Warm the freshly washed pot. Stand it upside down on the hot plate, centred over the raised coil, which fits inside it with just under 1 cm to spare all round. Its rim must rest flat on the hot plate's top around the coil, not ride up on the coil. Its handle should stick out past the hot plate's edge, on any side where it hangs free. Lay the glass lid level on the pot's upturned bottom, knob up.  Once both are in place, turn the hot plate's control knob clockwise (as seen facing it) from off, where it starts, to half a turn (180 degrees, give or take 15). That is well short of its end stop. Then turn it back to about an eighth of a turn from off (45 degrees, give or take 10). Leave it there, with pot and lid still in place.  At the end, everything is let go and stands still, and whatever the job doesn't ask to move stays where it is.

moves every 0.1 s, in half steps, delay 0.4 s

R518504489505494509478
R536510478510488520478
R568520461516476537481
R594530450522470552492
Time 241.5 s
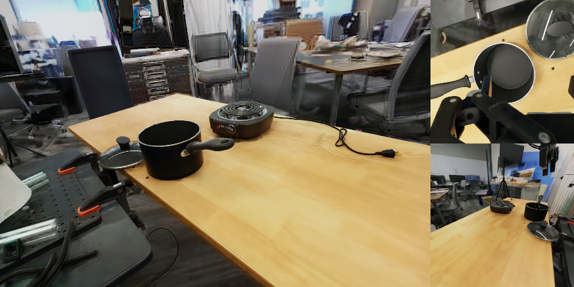C527 R446511398495596472457523587087e373405333

R616538446526466559500
R624546444526464566500
R624554446526462568500
R626558452524460568500
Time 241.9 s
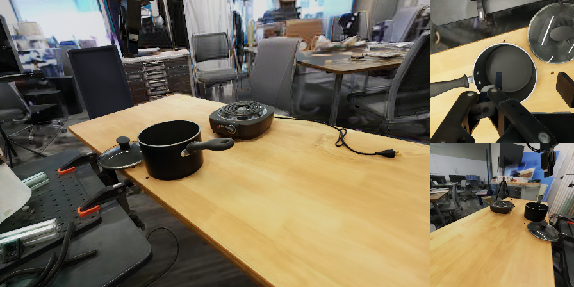C527 R451512393487596475449515584065e377405334

R627566456526460568500
R627570458526460568500
R625576458526460568500
R624578459528460567500
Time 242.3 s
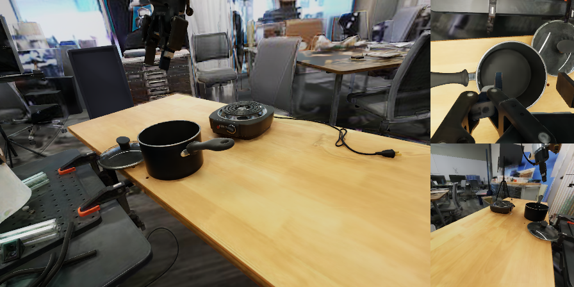C527 R467519382463591483434486574065e396406343

R616582463528460567500
R609584467528462567500
R593582475527464563500
R585580477528464559500
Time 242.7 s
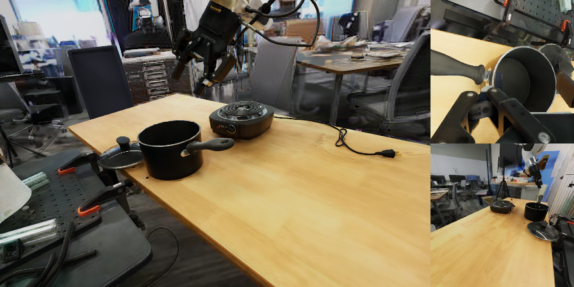C527 R483529373439577483430456556065e425419354

R579564485524468545500
R577546494523472533500
R576520505519478518500
R570500508519482507500
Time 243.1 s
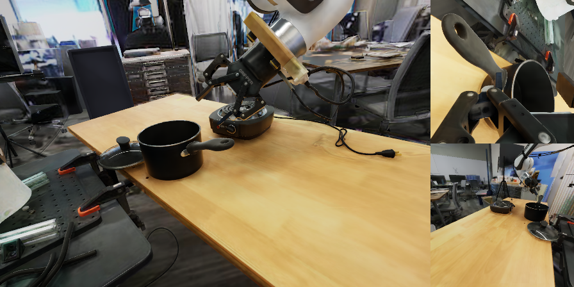C527 R492542365418553479443427536065e450445358

R558488509514488498500
R538488504510492499500
R522496496506496500500e502568493
R512502493
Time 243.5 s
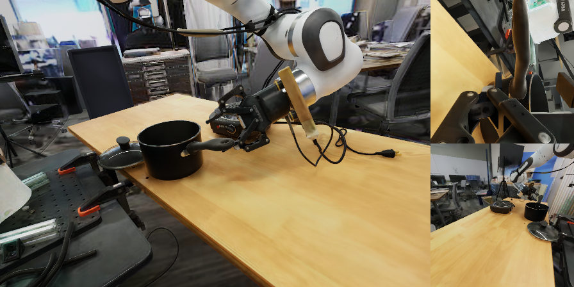C527 R495552363410534471459412523065e461474359

R508504492
R506498492
R506494492
R504492493
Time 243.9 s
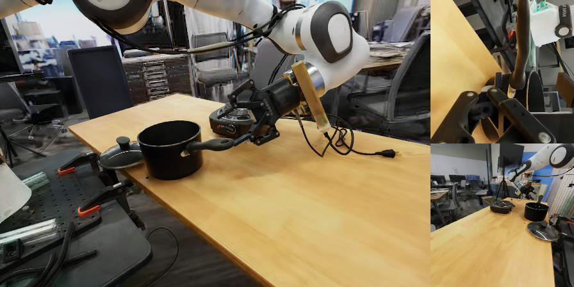C527 R500551365412536469458411518065e462485359

R504494493
R501498496
hold
hold
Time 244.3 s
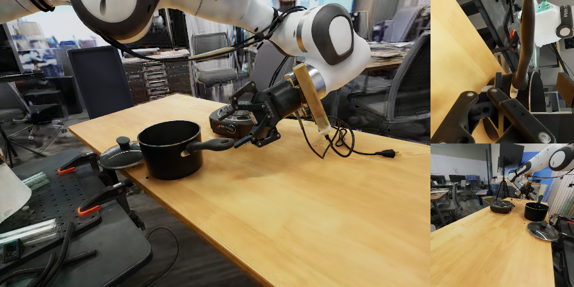C527 R501552364412536470458411517065e462489359

hold
hold
hold
hold
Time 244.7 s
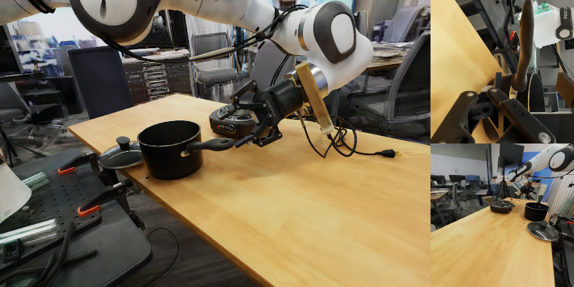C527 R501551363412536469458411516065e462489358

R493502498
R484504496499500502500
R466512490495502505500
R449518487491504506500
R440516485489504507500
R434512485489504507500
R439506487489504505500
R444502490490504503500
R455498493492504500500
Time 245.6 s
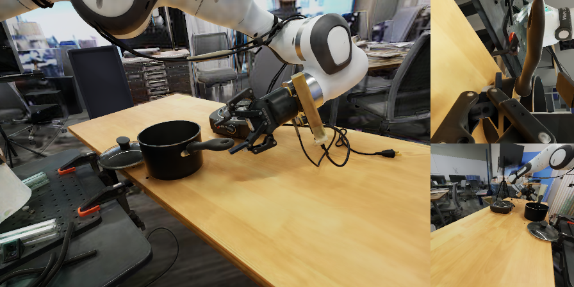C527 R498555362410532469462409518065e462486359

R464496495491504498500
R475494498493504496500
R484494502494504493500
R488494503496502493500
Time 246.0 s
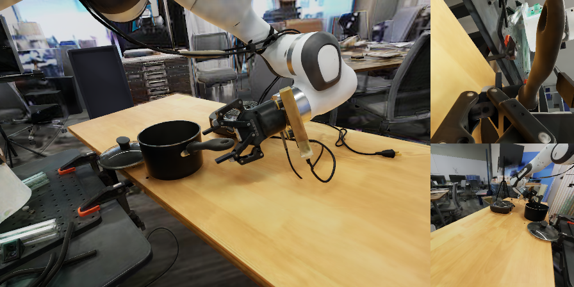C527 R491558360408526469467408521065e462480359

R491496505496502493500
R491496505496502493460
R490496503497502495460
R488496501498502499460
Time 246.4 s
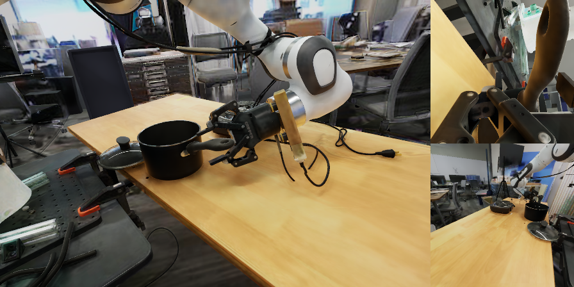C527 R488557359408524469469408522065e461476359

R487500497499502502460
R489504497499502502460
R493508498499502502469
R498506501501502502479
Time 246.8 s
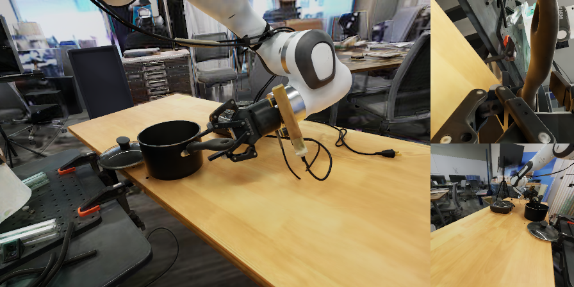C527 R489557360409528469465409523046e461473359

R501504504501502502483
R501504504501500502483
R501504504500500500483
R501504504
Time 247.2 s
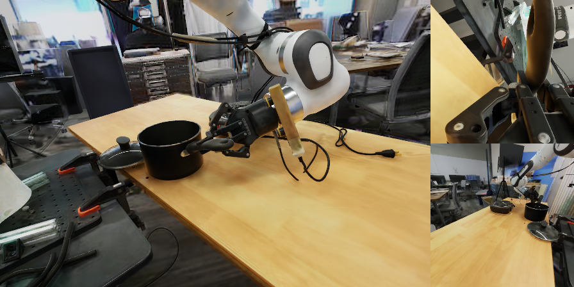C527 R487556359409527469466409524016e460471359

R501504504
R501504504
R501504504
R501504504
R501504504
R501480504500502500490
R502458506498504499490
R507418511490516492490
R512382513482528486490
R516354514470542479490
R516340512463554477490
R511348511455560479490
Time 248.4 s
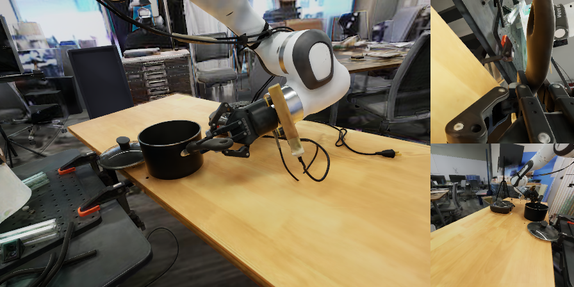C527 R487556360408527471465410525016e460470359

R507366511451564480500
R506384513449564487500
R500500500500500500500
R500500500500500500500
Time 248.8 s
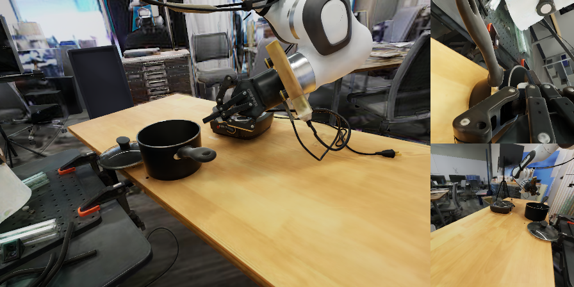C527 R491541364407535486463419546000e458461357

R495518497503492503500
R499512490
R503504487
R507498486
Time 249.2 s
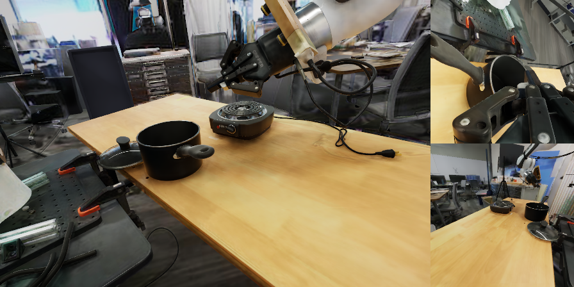C527 R494528367409541501470431566000e455451355

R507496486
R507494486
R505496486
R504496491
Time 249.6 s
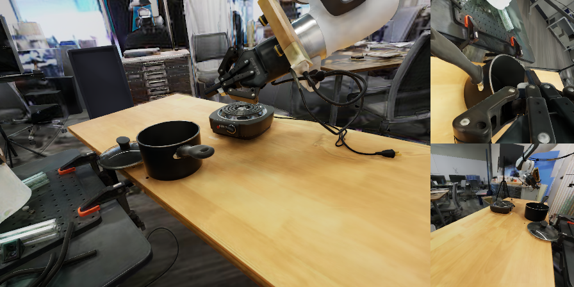C527 R493530369408539500470430565000e456453355

R500496494
hold
hold
hold
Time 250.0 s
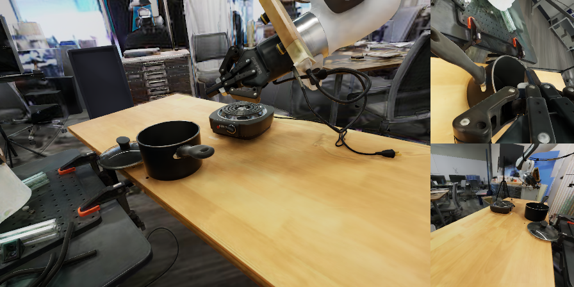C527 R494530367409540499469431565000e456453355

hold
hold
hold
hold
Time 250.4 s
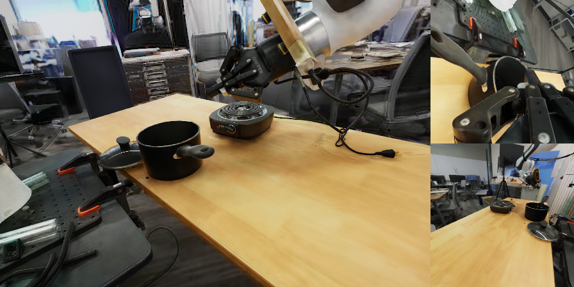C527 R494530367409541499468431565000e456453354

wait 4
R497506495503492505540
R494512491507484511540
R494530485513470519540
R497548482518460528540
R505574480521452534540
R511594480522450536533
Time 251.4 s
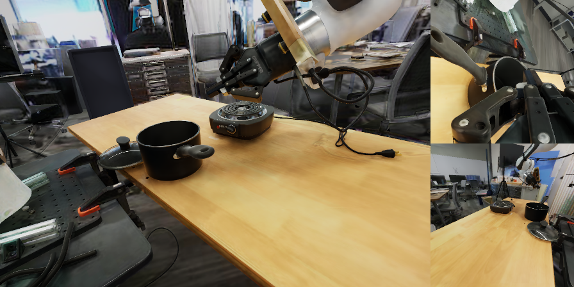C527 R494529366409541498467430563008e456454355

R510602483519454532524
R507604486516458531514
R501588489514466523500
R498574494511472520500
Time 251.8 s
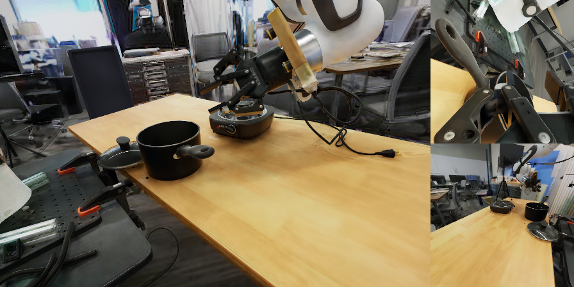C527 R492534363407531482464421549047e458462357

R497550497508482514500
R499532498505488509500
R500516500503494505500
R502506501
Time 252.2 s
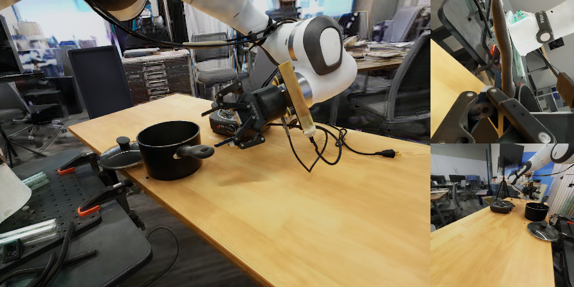C527 R492549360409521464467412534066e461480361

R502504501
R502504501
R501504502
R501506502
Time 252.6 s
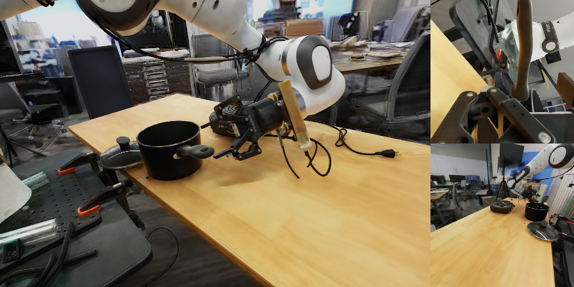C527 R491554359411518459468410529066e461486363

R501506502
R501504502
R499504502
hold
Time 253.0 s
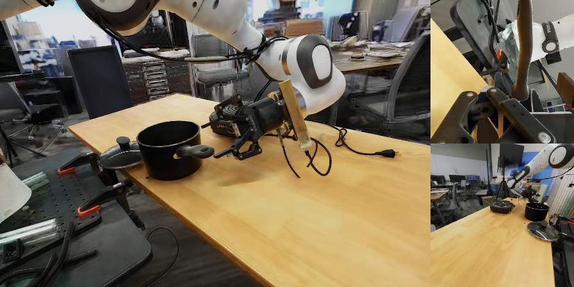C527 R491554359411518459468410529066e461486363

hold
hold
hold
hold
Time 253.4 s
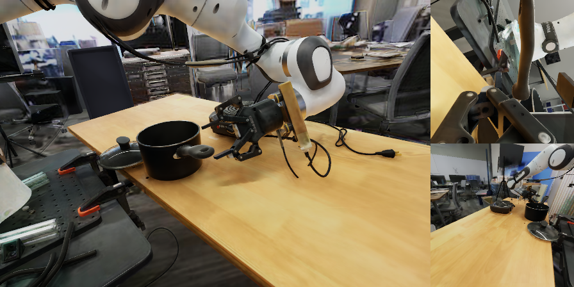C527 R491554360411518459469409529066e461488363

hold
hold
hold
R490500492497502505500
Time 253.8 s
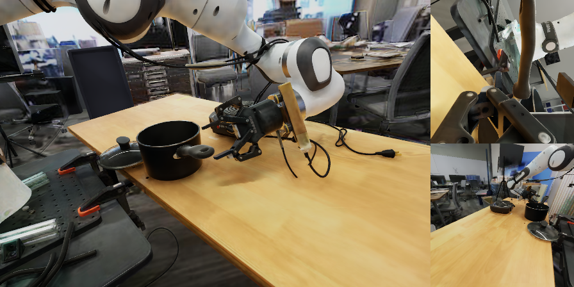C527 R491555360411517459469409529066e461489363

R478500489496504507500
R462504483493506512500
R446508477490508517500
R440506477490510517500
R439502479490512517500
R446498485493512512500
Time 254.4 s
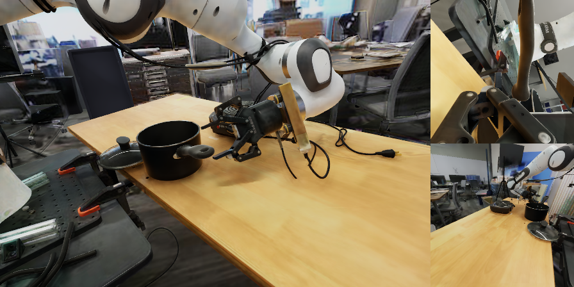C527 R490555359410515459471409530066e461489363

R454494491494512508500
R462492498495512503500
R469492502496512501500
R477494506497510497500
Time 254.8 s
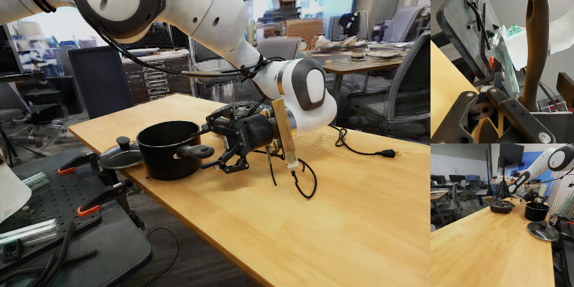C527 R484557355409504460480408535066e461489362

R483494507499508496500
R486496508498508494500
R488498507498508494500
R488500509498508494500
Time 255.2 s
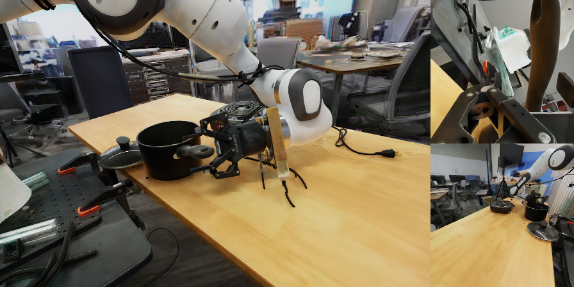C527 R480557353408499462486408537066e461487362

R489500505499506496500
R488500503499504498460
R490502501500502500460
R492504500501500502460
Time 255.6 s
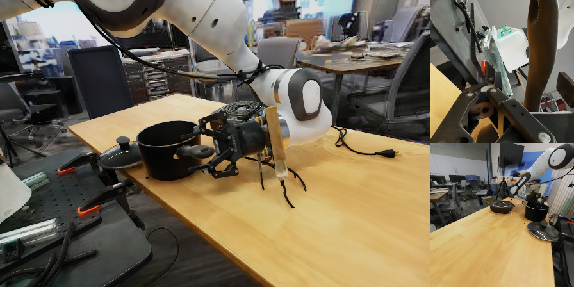C527 R479556354407499463486409538066e461486362

R494504502501500502460
R498504501500500500460
R500502500500500500468
R504500499500500500479
